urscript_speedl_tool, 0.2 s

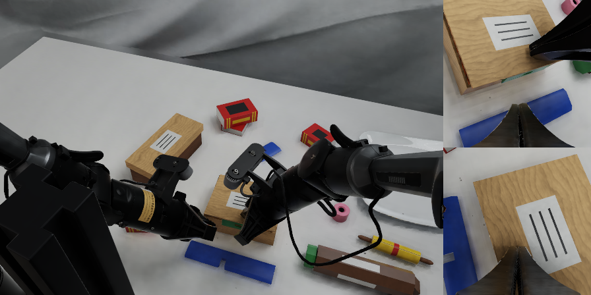R 48 551 376, -40 87 29, 59 0 81, 0. L -25 542 344, 66 71 23, 68 -44 -59, 0. Camera 616, 0 72 70, 100 0 0

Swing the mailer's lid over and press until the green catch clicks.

speedl(in_tool([-0.005, -0.004, 0.017, 0.00, 0.00, 0.00]), a=5) # right
rq_move(255) # right
speedl(in_tool([-0.007, -0.003, -0.001, 0.04, -0.03, -0.01]), a=5) # left
rq_move(255) # left
